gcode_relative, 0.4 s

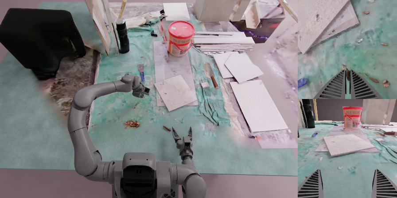R 342 -259 68, 93 1 -36, 2 -100 3, 119. L 612 41 69, 26 -14 -96, -91 30 -29, 9. Camera -88 -44 1187, 52 2 -86, 3 -100 -1

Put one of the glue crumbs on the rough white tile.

T1 G91 G1 X0.0 Y0.0 Z0.0 A0.0 B0.0 C0.0 S118.4
T2 G91 G1 X12.8 Y-55.5 Z-2.4 A-0.8 B-1.5 C-0.2 S5.8
